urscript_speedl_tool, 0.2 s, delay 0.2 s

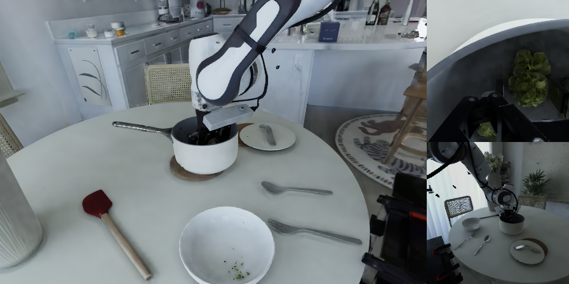R -21 413 629, 0 100 0, -83 0 -56, 51. Camera 450, -2 50 87, 100 3 0

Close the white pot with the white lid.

speedl(in_tool([0.001, -0.002, -0.116, 0.00, 0.00, 0.00]), a=5)
rq_move(102)
